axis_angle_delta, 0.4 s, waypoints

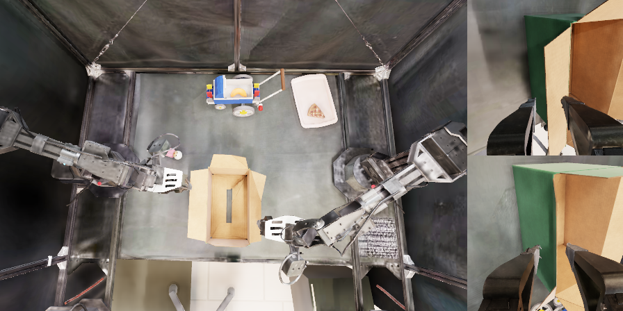R -176 -87 200, 4 50 -86, 1 86 50, 25. L -74 154 190, -2 -50 -87, 1 -87 50, 27. Camera -144 -1 987, 21 1 -98, 2 -100 -1

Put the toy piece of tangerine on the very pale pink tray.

right position: -0.2 0.0 1.1; rotation: 0.91 0.27 0.30 1.7; gripper: 2.6
left position: -0.1 0.2 1.2; rotation: -0.05 -0.71 -0.70 1.0; gripper: 2.6
